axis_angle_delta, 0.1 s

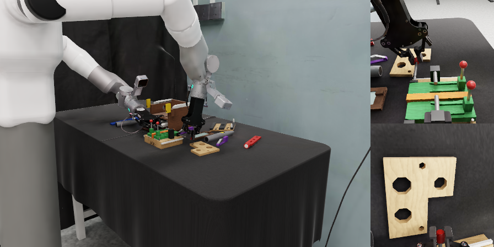R 448 -200 42, -27 -2 -96, -96 2 27, 10. L 410 -48 47, -1 -95 -31, -100 1 0, 16. Camera -209 -975 360, 61 75 -26, 77 -63 -1

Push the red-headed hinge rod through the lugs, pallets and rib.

right position: 0.0 0.8 -0.1; rotation: 0.71 -0.29 -0.64 0.3; gripper: 0.0
left rotation: 0.08 0.59 -0.80 0.1; gripper: 0.0
